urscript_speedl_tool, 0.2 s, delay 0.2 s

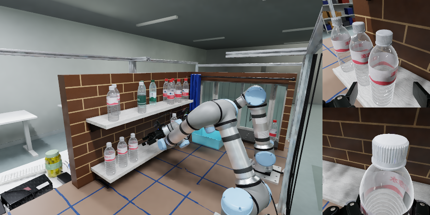R 98 455 1341, -86 42 30, 33 0 94, 66. L -136 516 1128, -91 42 -7, -7 0 100, 88. Camera 774, 0 22 97, 100 0 0

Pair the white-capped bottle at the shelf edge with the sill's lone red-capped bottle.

speedl(in_tool([-0.051, 0.229, -0.146, -0.39, -0.02, 0.19]), a=5) # right
rq_move(179) # right
speedl(in_tool([0.000, 0.000, 0.000, 0.00, 0.00, 0.00]), a=5) # left
rq_move(0) # left
